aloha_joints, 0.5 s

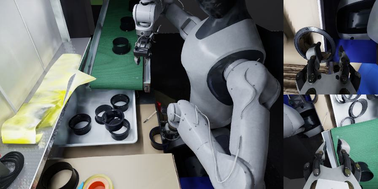R joints 48 -26 -18 -129 23 -5 83, 289 -177 339, 8 20 -98, 94 -35 0, 35. L joints 42 -39 -4 -133 53 -12 -69, 181 92 57, 4 -25 -97, -99 8 -6, 51. Camera 402 628 818, -10 -75 -65, -99 14 0
[0.728, -0.678, -0.068, -2.322, 0.918, -0.215, -1.203, 0.42, 0.836, -0.458, -0.309, -2.252, 0.404, -0.081, 1.451, 0.29]

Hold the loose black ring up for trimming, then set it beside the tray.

[0.741, -0.689, -0.052, -2.293, 0.948, -0.223, -1.178, 0.09, 0.836, -0.458, -0.309, -2.252, 0.404, -0.081, 1.451, 0.29]
